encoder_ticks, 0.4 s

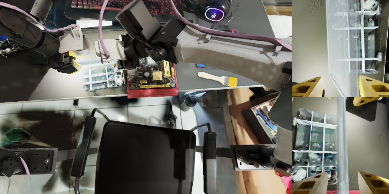R joints 52 130 103 -21 -16 -48, 326 95 100, 18 68 -71, 92 14 36, 35. L joints -21 102 74 -51 20 60, 318 221 94, 4 -38 -92, -99 -14 1, 41. Camera 53 -1 559, 28 -1 -96, -2 -100 1
2642,3525,3221,1811,1863,1504,35,1811,3206,2885,1468,2279,2726,41

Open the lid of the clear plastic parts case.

2635,3442,3162,1765,1850,1508,36,1813,3221,2904,1462,2279,2728,34
